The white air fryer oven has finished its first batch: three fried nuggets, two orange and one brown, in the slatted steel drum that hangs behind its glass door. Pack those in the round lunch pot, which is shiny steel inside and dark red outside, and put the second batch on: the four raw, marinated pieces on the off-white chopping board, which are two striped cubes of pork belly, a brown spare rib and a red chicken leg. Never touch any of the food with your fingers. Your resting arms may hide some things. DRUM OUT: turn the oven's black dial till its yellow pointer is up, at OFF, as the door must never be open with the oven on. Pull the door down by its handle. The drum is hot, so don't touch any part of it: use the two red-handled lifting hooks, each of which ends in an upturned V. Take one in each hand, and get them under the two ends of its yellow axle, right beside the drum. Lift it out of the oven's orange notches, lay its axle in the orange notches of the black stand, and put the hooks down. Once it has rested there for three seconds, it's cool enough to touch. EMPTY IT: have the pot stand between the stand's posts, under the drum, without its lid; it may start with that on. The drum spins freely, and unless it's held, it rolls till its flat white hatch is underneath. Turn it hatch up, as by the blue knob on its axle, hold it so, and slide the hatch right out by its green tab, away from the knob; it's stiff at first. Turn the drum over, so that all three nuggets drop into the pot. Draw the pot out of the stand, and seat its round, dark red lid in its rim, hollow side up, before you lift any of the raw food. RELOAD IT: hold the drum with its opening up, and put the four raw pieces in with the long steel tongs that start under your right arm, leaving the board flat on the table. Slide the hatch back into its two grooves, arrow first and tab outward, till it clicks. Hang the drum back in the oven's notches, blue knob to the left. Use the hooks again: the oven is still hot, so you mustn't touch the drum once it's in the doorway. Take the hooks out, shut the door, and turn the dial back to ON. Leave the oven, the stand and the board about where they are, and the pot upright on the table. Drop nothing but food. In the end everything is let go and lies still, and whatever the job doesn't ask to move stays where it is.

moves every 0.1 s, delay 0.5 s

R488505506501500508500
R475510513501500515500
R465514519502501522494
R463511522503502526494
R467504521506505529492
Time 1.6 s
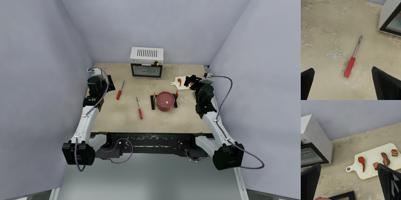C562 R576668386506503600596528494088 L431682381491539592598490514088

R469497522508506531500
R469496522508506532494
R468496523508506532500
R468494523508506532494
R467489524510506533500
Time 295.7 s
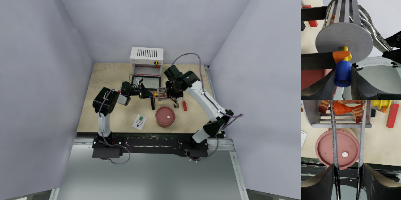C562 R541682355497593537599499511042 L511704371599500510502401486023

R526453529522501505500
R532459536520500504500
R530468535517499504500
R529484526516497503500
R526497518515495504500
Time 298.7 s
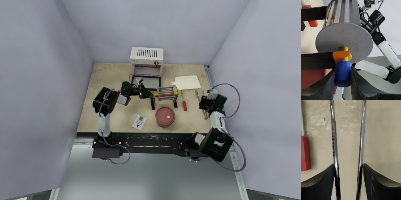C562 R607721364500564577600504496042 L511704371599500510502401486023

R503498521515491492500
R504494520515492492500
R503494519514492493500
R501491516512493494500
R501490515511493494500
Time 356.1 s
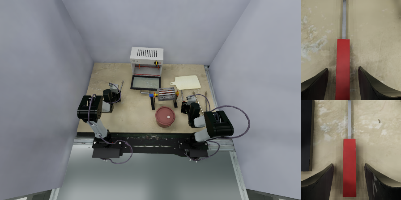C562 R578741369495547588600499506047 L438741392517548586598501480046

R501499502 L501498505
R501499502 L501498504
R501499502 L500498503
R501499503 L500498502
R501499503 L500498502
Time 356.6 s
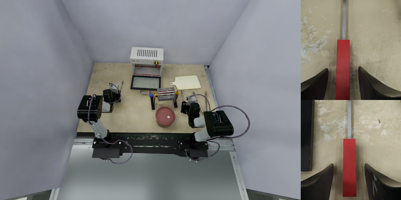C562 R578741369495547588600499506047 L438741393517548586598501480046

R501499503 L500498502
R501499503 L500498502
R501498503 L500498502
R501498503 L500498501
R501498503 L500498501
R501498503
R501498503
R501499502
R501498502
R501499502
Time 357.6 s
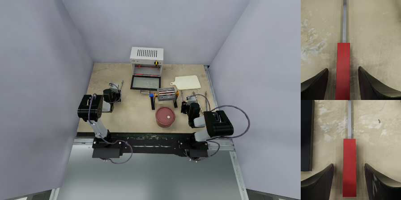C562 R578741369495547588600499506047 L439741394517547587598501481046

R501499502
R501499502
R501499502500501500460 L500499501501500500460
R501499502500501500460 L500499501501500500460
R501499502500501500465 L500499501501500500467
R501499502500501500482 L500499500500500500484
R501499502500501500482 L500499500501500500483
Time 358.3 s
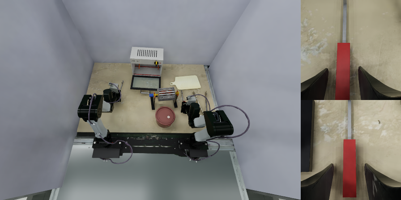C562 R578741369495547588600499506047 L439741394517547587598501481046

R501499502500501500482 L500499500500500500483
R501484501 L500485500
R500469501 L501471500
R499454492499499500490 L507458492
R497447484497498500490 L514448486500499500490
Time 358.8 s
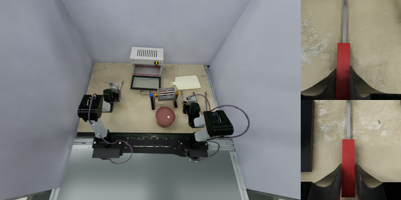C562 R578741369495547588600499506018 L439741394516547587598501481018

R497460470492497499490 L522454478
R496477459485495498490 L525469472496498500490
R495490454481494498490 L523482467493497500490
R495501463483495498490 L512495473492496500490
R494494464486494498490 L511495472492495500490
R493487464488494498490 L512492471493494501490
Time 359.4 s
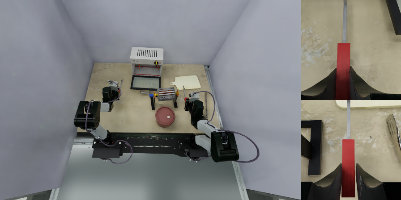C562 R578723369495540592600499506018 L441729392516545588598501481018

R493474462490493498490 L517486467494494501490
R494477473493495499490 L513485475497496500490
R495477471493495499490 L510484477497495500490
R496480468491495498490 L510484477496494501490
R496476462489495498490 L516480472496494501490
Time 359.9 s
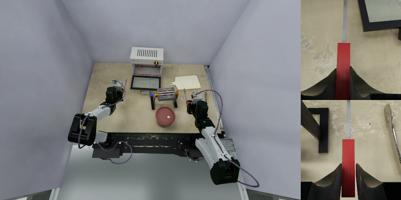C562 R578716357493551586600499509018 L451721383517549586598500481018

R495468461491495499490 L522474469497495500490
R495468460491496499490 L518474470497493500490
R496472458490497498490 L514477470496492501490
R486483462490498498490 L513480468495491502490
R478492467491500498490 L512481467495491503490
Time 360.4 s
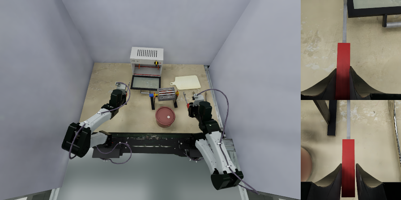C562 R575706346489558581599498515018 L459716373516553583598500482018

R473500474491502498490 L510480468495491503490
R488513490494509498490 L509480469496490503490
R503518505499515500490 L508481469496490504490
R511522513503516501490 L507485470496490505490
R507518510503511501490 L507486470495490506490
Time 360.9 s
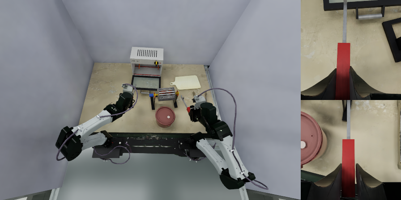C562 R569694333479564574596499528018 L472707361517556581598498481018

R501508508503506501490 L505485471496490506490
R498499508504504502490 L505484472497490506490
R499498507504504502490 L504483472497490506490
R500499506503504501490 L503483472498490507490
R501500506503504501490 L502483474498491507490
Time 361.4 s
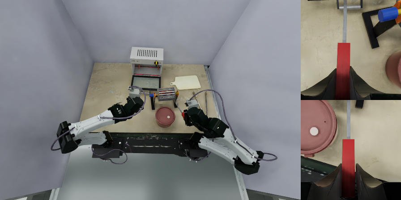C562 R563700327481571568596498529018 L484697349517559579598496482018

R501500505502503501490 L504486474499492508490
R500500505502503501490 L505488476499492508490
R500501504502502501490 L506489478500492508490
R500501504502502501490 L510498482500492508490
R500501504502502500490 L512506487501493509490
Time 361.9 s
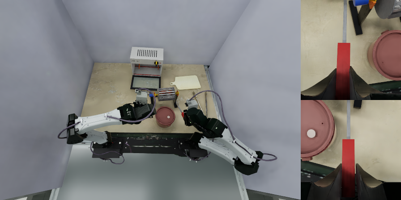C562 R563701328482570569596499526018 L496689336515564575599494486018

R500501504 L513511491501494509490
R500501504 L513518495502495508490
R501501504502502500490 L511518498502496507490
R501501504502503500490 L508517500502496506490
R501501504502502500490 L507513502503497505490
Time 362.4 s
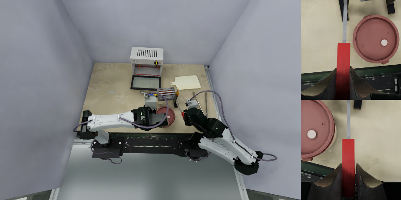C562 R563701328482569570597499526018 L508686325512569572599493490018

R500501504 L501511504503498504490
R501501504502503500490 L495510506504499504490
R500501504 L491509507504499504490
R501501504502503500490 L488512508504499506490
R501501504 L485514508504499507490
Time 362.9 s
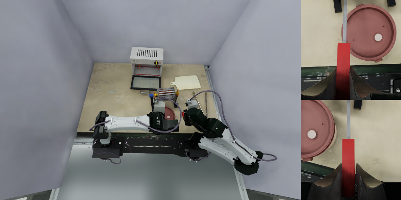C562 R563701328482569570597499526018 L517694321505571571600498495018

R501501504 L484513509504499508490
R501501504 L484513509504499508490
R501501504 L484511509504499508490
R501501504 L483509509504499508490
R501501504 L482507509504499508490
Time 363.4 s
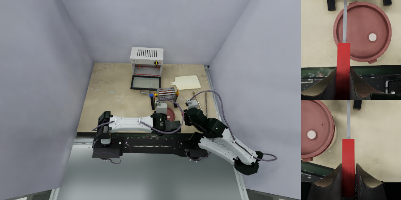C562 R563701328482569570597499526018 L521697321507570571600495496018

R500502504 L482506509504499508490
R500501503 L481505509504499509490
L481504509504499509490
L480504509504499509490
L480504509504499509490
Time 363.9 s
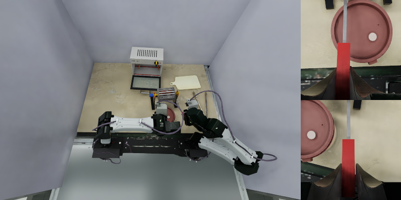C562 R563701329482569570597499525018 L522700321508570571600494496018

L480504509504499509490
L480504509504499509490
L480504509504499509490
L482502508504499508490
L484500507504500507490
L484499507504500507490
L484499507504500507490
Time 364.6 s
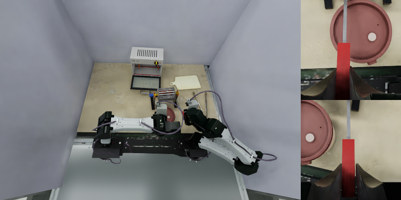C562 R563701330484568571597499523018 L522701321508570571600493496018

L485499507504500507490
L485499507504500507490
L485498507504500507490
L485499507504500507490
L485499507504500507490
L485498507504500507490
L485499507504500507490
L485499507504500507490
L485499507504500507490
L485499507504500507490
L485498507504500507490
L486499506504500506490
L489498504503500505490
L491498503502500504490
L493497502502500503490
L493497502
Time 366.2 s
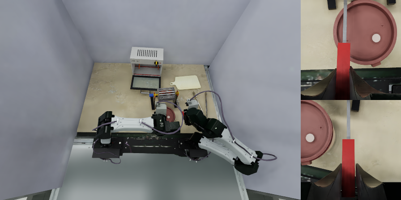C562 R563701330484568571597499523018 L520702322506570571600496496018

L494497502
L494497502
L494497502
L494497502
L494497502
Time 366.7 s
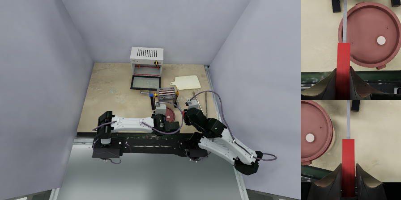C562 R563701330484568571597499523018 L519702323503569573600499496018

L495498501
L496498501
L497498500
L498498500
L498498500
L499498500
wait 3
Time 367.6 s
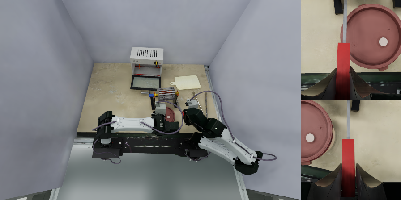C562 R563701330484568571597499523018 L518702324502568573600501496018

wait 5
R498503509503500501490 L499502509502500499490
R496507517506499502490 L498506518505500499490
R494508524508499502490 L498509525507500499490
R491504525509498504490 L503508527508500498490
R488496520509496505490 L508504520507501497490
R487494519508495505490 L511501517506501496490
R488494517507495504490 L510500517506500496490
R489495517507496504490 L508499519506499495490
R489493515506496504490 L506499514505500496490
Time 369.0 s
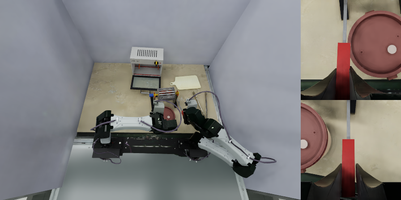C562 R564705333487566574598497520018 L514704328500565576600504497018

R491495512505496503490 L506500511504500497490
R492495511504496503490 L506500510504500497490
R492497511504497503490 L506500511504500497490
R492498511504497503490 L505501512503500497490
R492497510503496503490 L506501510503500497490
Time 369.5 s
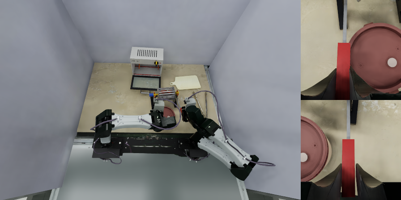C562 R562706339485561578598497521018 L515706334501561579600503496018

R493496507503496502490 L506499508502500497490
R494495505503497502490 L505498505502500497490
R493495503502496502490 L505499503501500497490
R495496503502497502490 L505499502501500497490
R495496502502497502490 L505499502501500497490
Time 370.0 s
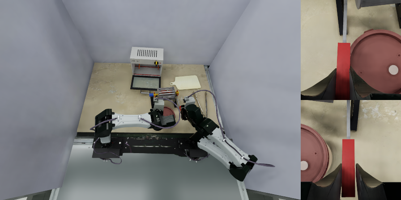C562 R561707343484559579598498521018 L515707337501559581600504496018

R495496502502497502490 L505499502501500497490
R495496501501497502490 L505499502501500497490
R495495502501497502490 L506499502501500497490
R495495501501497502490 L505499502501500497490
R495495501501497502490 L505499501501500497490
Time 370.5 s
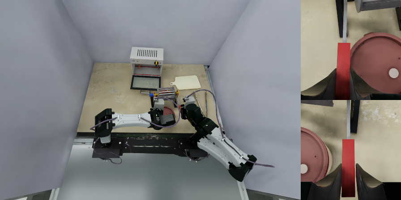C562 R561707344484558580598498521018 L515706338501558581600504496018

R495495501502497502490 L504500501
R495495501502497502490 L504499501
R495495501502497502490 L504499501
R496495502502497502490 L504499501
R496495502502497502490 L504499501
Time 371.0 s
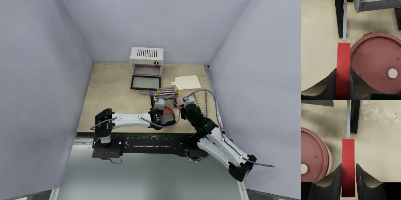C562 R561707344484558580598498521018 L516706339501558582600504496018

R496495502502497502490 L504499501
R495495501502497502490 L503499501
R495495501502497502490
R496495501501498502490
R496496501501498502490
R496496501501498502490
R496496501501498502490
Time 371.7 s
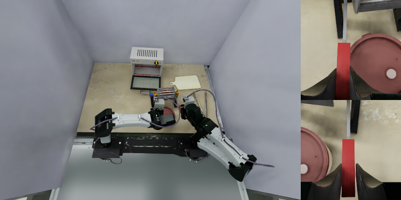C562 R561707344483558580598498522018 L516706339502557582600502496018

R496496501
R497496501
R497496501
R497495501
R497495501
R497496501
R497495501
R497496501
R497496501
R497495501
R497495501
R497495501
R497495501
R497495501
R497495501
R498495501
R499496502
R499496502
R500496502
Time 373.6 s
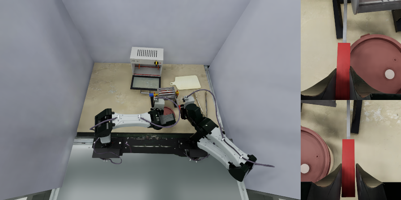C562 R560707344482558580597499523018 L517706339503557582600501496018

R499496501
R500496501
R500496501
R499496501
R500496501
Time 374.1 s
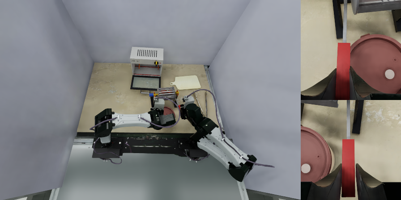C562 R560707344481557580597499524018 L517706339503557582600501496018

R500496501
R500496501
R500496501
R500496501
R500497501
R500497501
R499497501
R499497501
R499497501
R498492501 L501494500
R497486501 L501489500
R497481501 L502484500501500499490
R498478501 L503479501
R499481499 L505475501
R500486497 L505474501
R500485498 L504475500
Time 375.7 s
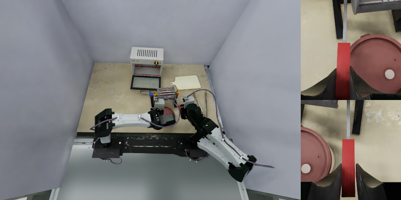C562 R560706344481557580597499524018 L517706339503557582600502496018

R500483498 L503477500
R500477498501501500490 L502474500
R500471499 L502471499
R500466500502502502490 L503467499
R499463502503502502490 L503465500
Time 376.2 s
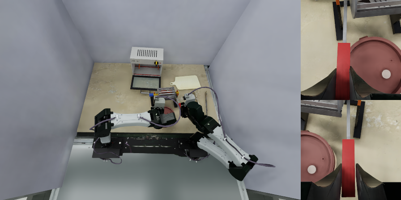C562 R559701345480556580597500525018 L517702339503557582600501496018

R499471503503502503490 L503473499
R499480502503502502490 L504482499
R499487502503502502490 L504490500
R499488502503502502490 L505492500
R500487503503503503490 L505492500
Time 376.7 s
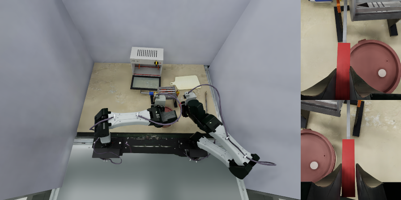C562 R559695344480559579597498526018 L517695339502557582600502496018

R500487504503503503490 L506492500
R500487504503503503490 L506492500
R500486504503503503490 L506492500
R499487503503503503490 L506492500
R499486503503503503490 L506492500
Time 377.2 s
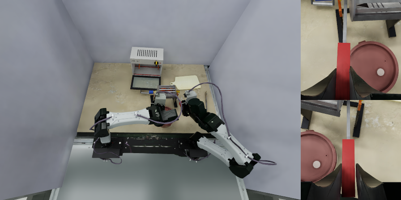C562 R559692343480559578596498527018 L516691339502557582600502496018

R499486504504503503490 L506493500
R499485504504503503490 L505497500
R499485505504503503490 L504501500
R499485505504503503490 L503502500
R499485504504503503490 L504503500
R499485504504503503490 L504502500
R499485504504503503490 L503502500
R499485505504503503490 L504502500
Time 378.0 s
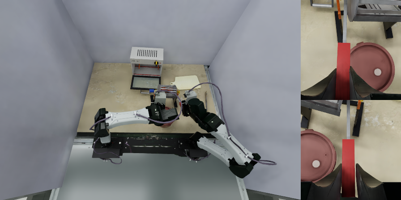C562 R559692343480559578596498526018 L517689339503557582600501496018

R499485505504503503490 L504502501
R499486505504503503490 L504502501
R500488504504502503490 L504502501
R500489504503502502490 L504502500
R500489504503502502490 L504502500
R499489504503502502490 L504502500
R500489504503502502490 L504502501
R498485504502502502490 L503502501498500500490
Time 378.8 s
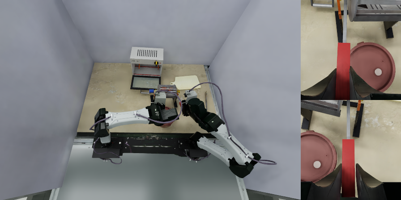C562 R559691343480559578597498526018 L517689339503557582600501496018

R496480504500502502490 L502502501495500500490
R494479515500504502490 L499501515495502500490
R492481526500507502490 L496501529495504500490
R493488523501506502490 L497502527497505500490
R491490528503507503490 L494501529498507499490
R488488531505507504490 L490500529499509499490
R491484527506507505490 L493498522499508498490
R484484533506507505490 L489497527500507496490
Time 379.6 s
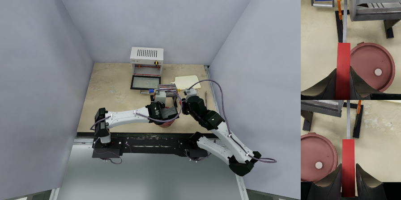C562 R558688345482560577597498525018 L516688341502559581600502496018

R480486535506507505490 L488498529500507496490
R482486530506506504490 L491502521499507496490
R479488533507506504490 L488501525500507495490
R479488534507507504490 L487501526501507495490
R482486529507507504490 L490500521501507494490
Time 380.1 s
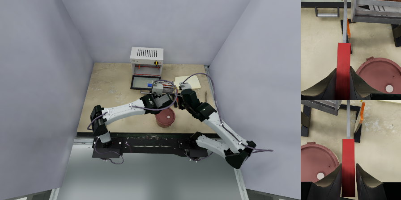C562 R554691353486565575598496521018 L512689354503561579600505493018

R478488532506507504490 L487500526501506494490
R478490533506508504490 L487501528502507494490
R483488529506508503490 L493501522501506494490
R480493532506507503490 L490503525502506494490
R481495533506508502490 L490504527502507493490
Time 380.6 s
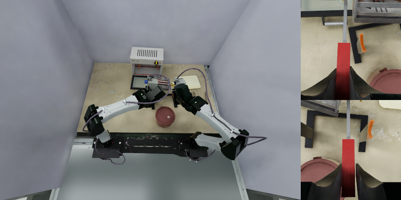C562 R547693362488567574598497518018 L504692363504563577599506489018

R486492529507507502490 L494504522502507493490
R482496531507507502490 L491506525503507493490
R482499532506507502490 L491506527504507493490
R486495529507507502490 L496504522504507492490
R482499532506507503490 L493505526505507492490
